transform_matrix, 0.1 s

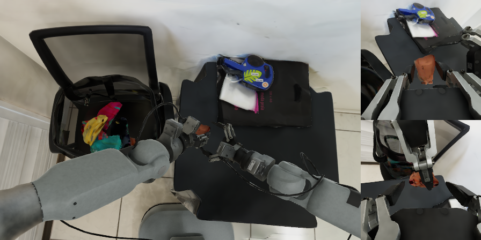R 456 -27 133, 53 66 -53, 85 -39 36, 100. L 471 -20 130, 36 -55 -76, -52 -79 32, 49. Camera 345 87 894, 21 -3 -98, 1 -100 3
right matrix: -0.025 0.847 0.531 0.456 0.641 -0.394 0.659 -0.027 0.767 0.357 -0.533 0.133; gripper: 0.100
left matrix: 0.772 -0.524 0.359 0.471 -0.280 -0.788 -0.548 -0.020 0.571 0.322 -0.755 0.130; gripper: 0.049

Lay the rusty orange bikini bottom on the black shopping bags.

right matrix: -0.023 0.846 0.532 0.460 0.640 -0.397 0.658 -0.023 0.768 0.355 -0.533 0.130
left matrix: 0.775 -0.517 0.364 0.470 -0.269 -0.790 -0.551 -0.022 0.572 0.329 -0.751 0.129; gripper: 0.047
